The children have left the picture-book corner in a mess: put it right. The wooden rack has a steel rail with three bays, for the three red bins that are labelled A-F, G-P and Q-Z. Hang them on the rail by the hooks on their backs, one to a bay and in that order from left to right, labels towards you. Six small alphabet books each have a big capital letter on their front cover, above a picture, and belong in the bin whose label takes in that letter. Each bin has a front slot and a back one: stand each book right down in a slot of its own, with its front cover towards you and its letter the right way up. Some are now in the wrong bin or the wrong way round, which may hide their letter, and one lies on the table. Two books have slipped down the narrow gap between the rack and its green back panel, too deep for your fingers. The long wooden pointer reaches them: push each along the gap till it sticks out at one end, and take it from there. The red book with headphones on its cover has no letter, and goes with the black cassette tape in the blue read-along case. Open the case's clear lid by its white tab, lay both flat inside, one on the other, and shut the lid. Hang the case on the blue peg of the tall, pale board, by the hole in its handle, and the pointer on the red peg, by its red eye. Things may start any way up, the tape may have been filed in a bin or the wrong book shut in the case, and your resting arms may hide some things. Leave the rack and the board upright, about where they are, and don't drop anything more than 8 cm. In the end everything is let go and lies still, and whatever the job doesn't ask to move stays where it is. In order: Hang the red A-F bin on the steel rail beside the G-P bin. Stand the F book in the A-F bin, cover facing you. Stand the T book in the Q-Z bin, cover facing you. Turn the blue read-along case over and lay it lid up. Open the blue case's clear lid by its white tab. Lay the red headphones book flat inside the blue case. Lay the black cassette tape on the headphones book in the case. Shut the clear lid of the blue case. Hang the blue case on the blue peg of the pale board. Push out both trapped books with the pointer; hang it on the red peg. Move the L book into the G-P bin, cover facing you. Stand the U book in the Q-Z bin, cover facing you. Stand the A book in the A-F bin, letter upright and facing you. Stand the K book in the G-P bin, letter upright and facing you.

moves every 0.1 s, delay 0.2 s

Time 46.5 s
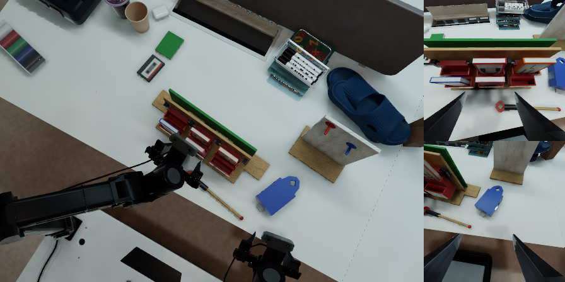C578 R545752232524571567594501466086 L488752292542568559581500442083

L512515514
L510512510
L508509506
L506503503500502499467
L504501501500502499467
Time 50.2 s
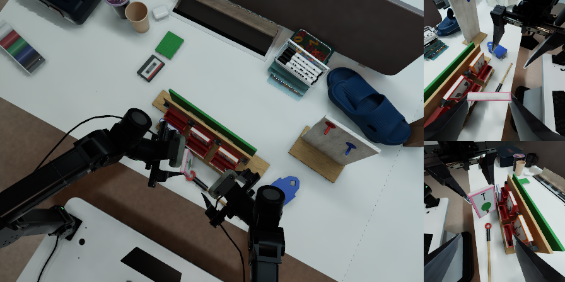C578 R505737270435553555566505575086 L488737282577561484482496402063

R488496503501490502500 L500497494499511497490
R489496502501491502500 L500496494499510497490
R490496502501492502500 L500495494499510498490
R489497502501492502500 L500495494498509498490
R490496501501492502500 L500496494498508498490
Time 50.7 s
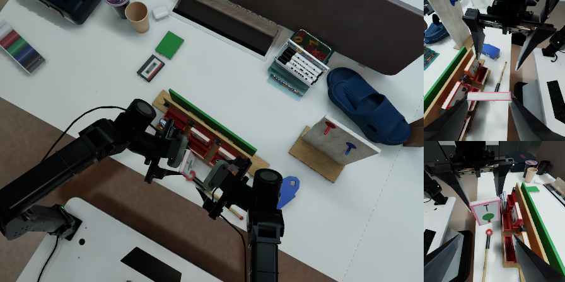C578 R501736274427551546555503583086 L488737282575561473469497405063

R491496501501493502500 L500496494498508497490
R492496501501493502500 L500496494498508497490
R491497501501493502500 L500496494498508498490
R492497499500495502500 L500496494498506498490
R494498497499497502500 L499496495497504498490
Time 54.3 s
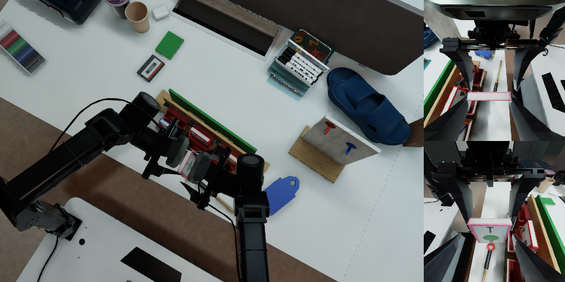C578 R488739280419545537542503591086 L488736282571560464457498410063

R499504505500502499464 L500496496498501498490
R501502504500501499477 L500497496497501498490
R500502502500501499488 L501497497498501498490
R500501502500501500488 L501496497
R500501503500501500488 L501496497
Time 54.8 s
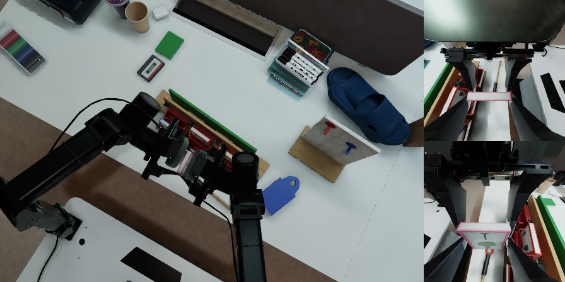C578 R487740281419545538543502590063 L488736281571560464457497410063

R500501502 L501496497498501498490
R500501502 L501496497498501498490
R500501502 L501496497498501498490
R500501502 L501496497498501498490
R500501502 L501498499500500499520
R500501502 L500500500501500500520
R500501502 L491492505501500500515
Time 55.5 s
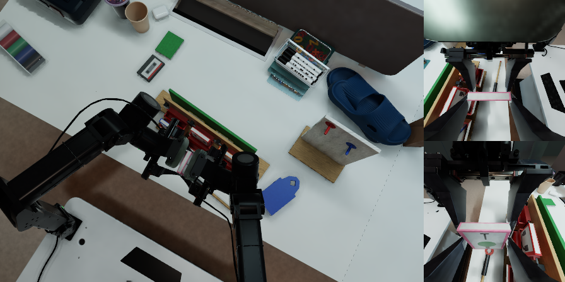C578 R487740281419545538543502590063 L488736281571560464457497410068

R501501502 L480485509
R502502501500503499490 L469486512
R504503501501507499490 L464491509
R504501501501508499490 L468495506
R505498501503512499490 L470504504
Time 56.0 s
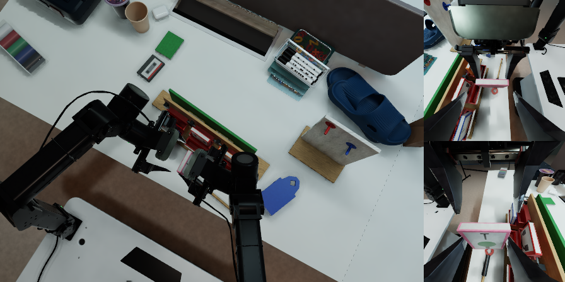C578 R487742281421546540547503588063 L479732287572561466459498409082

R507500499503516498490 L469513502
R506499500503513498490 L476513500
R507498502503516499490 L484509499
R509501500503519499490 L487506499
R510501500503522499490 L491504498
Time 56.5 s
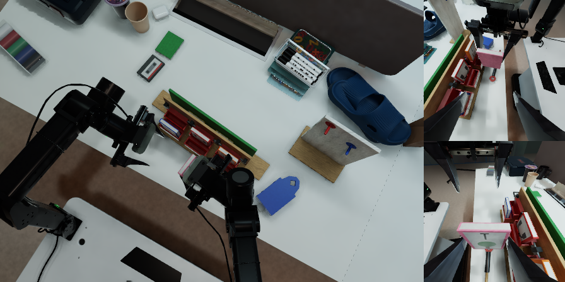C578 R489743280431546556563500578063 L467736289571561466458498409082

R512499502504523498490 L496501497
R513499503504523498490 L500498496
R513499503504524499490 L500498496
R514500503504524499490 L499498496
R515500503504524499490 L499498496
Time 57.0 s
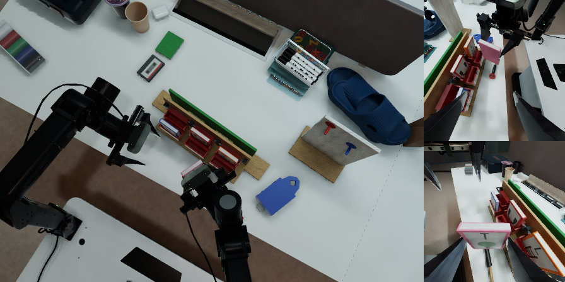C578 R492745278452546574583496556063 L465738290571561466458498409082

R516499504504524499490 L500498496
R517499505504524498490 L500498496
R517499505504524498490 L500498496
R518500506504524498490 L500498496
R518502506504524499490 L500498496
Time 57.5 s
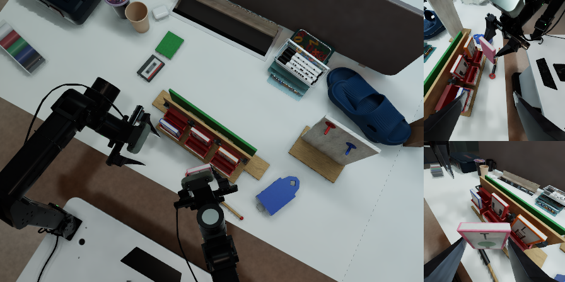C578 R498747278485544589597491521063 L465738290571561466458499409082

R519502506504524499490 L500498496
R519502507504524498490 L500498496
R519501508504525498490 L499499497
R519499508504525498490 L499499498
R518499507504524499490
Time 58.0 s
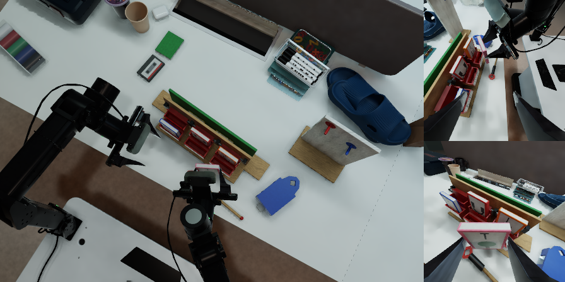C578 R504750281517541590598487487063 L465737289572560465457498410082

R514499504503517499490
R512501503502514498490
R512500504502514498490
R512501504502514498490
R510500502501511498490
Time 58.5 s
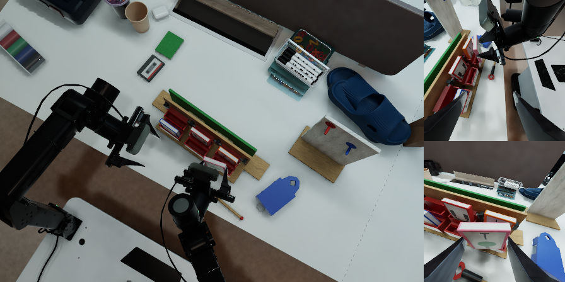C578 R508751284539537584592487463063 L465737289572560464457498410082

R509500502501512498490
R509501502502514498490
R509501500501512498490
R508500499501509498490
R506499499501508498490
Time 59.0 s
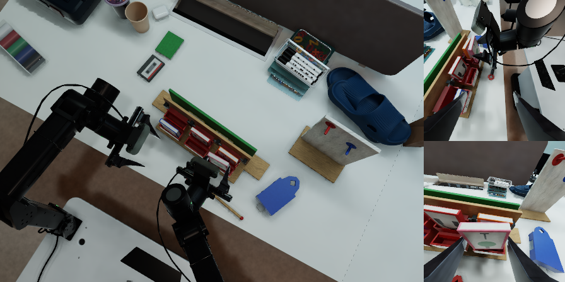C578 R511752285552535577585487449063 L465737289572560464457498410082

R505499499501506498490
R504499498501504498490
R504497499501503498490
R504497499501503498490
R504497499500503498490
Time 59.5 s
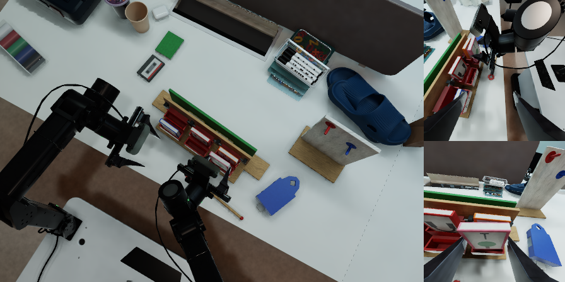C578 R511753286556535575582487445063 L465737289572560464457498410082

R504497499500503498490
R504497499501503498490
R504498499501503498490
R504498499501502498490
R503498499
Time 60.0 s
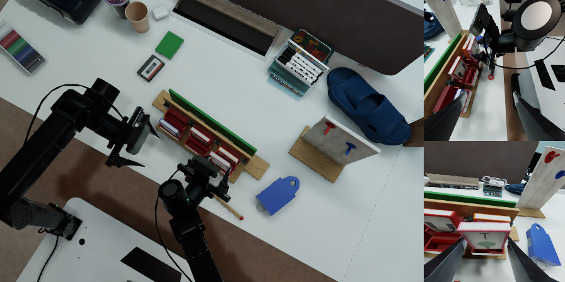C578 R511752286556535575582487444063 L465737289572560464457498410082

R503497499
R504497499
R503498499
R503497498
R504497498
R504498499
R504497499
R504497499
R504497499
R504497499
R504497499
R504497499
R503497499
R502498499
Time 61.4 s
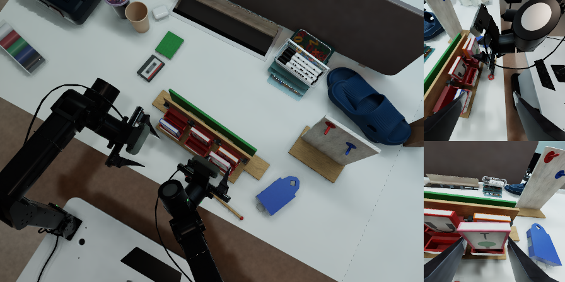C578 R512752285557534575582487444063 L465737289572560464457498410082

hold
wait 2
R501504500
R500510499
R498511500
R497510502
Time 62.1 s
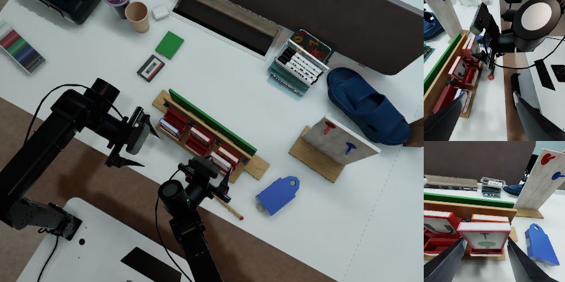C578 R512753285558533574581487443063 L465737289572560464457498410082

R496507503
R496506503
R497507501
R499509500502500502490
R501512499504500504490
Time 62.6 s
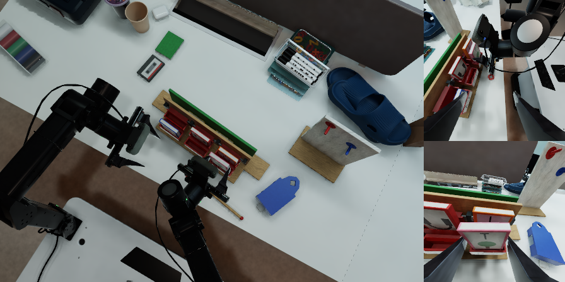C578 R511757286559533574581486442063 L465737289572560464457498410082

R501513499504499506490
R501511500504499506490
R500510500503499506490
R500508500502499505490
R500509500502499505490
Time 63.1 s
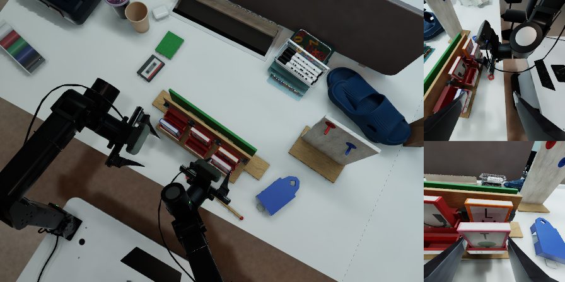C578 R512760285557532575581493442063 L465737289572560464457498410082

R500510500503499505490
R500509500502499504490
R499506500501499503490
R499504501
R498503501
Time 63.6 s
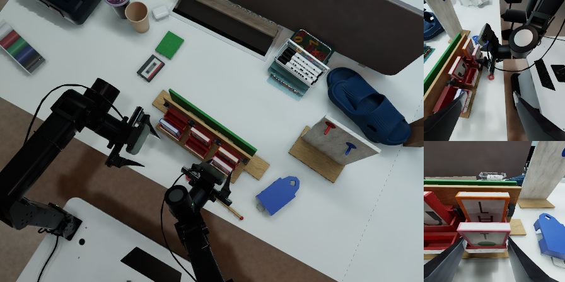C578 R513763284556532576581499441063 L465737289572560464457498410082

R498503501
R498503501
R498503501
R498503501
R499503501
R499503501
R499503501
R499503500
R499503500
R499502501
R498503501
R498503501
R499503501
R499503501
R499502501
R498503501
R498503501
R499503501
R499503501
R499503501
R498503501
R498503501
R499502500499499501514
R499502500499499501512
R500502500499499500509
